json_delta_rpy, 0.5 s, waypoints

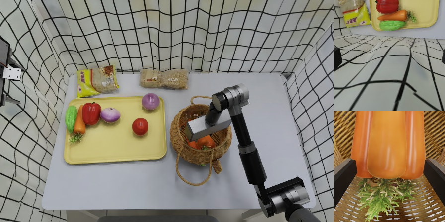R 462 -147 103, 8 2 -100, 38 -93 1, 56. L 460 382 445, 30 -2 -95, -95 0 -30, 82. Camera 79 -8 981, 49 0 -87, 0 -100 0

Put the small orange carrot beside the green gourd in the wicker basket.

{"right": {"position": {"x": 29.4, "y": 18.8, "z": 89.1}, "rotation": {"roll": 7.8, "pitch": 1.7, "yaw": -1.8}, "grip": 0.69}, "left": {"position": {"x": 0.9, "y": -1.0, "z": -1.2}}}
